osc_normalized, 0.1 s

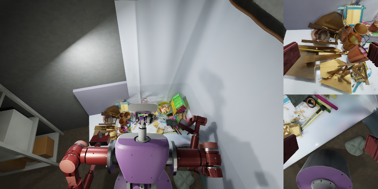R 351 -380 241, 3 8 -100, -49 -87 -8, 92. L 316 378 256, 85 -6 -52, 2 -99 14, 92. Camera -178 -13 1631, 56 3 -83, 3 -100 -1

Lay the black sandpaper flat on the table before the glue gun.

[0.090, 0.063, -0.061, 0.026, -0.003, -0.175, -1.00, 0.064, -0.093, -0.033, 0.068, 0.079, -0.072, -1.00]
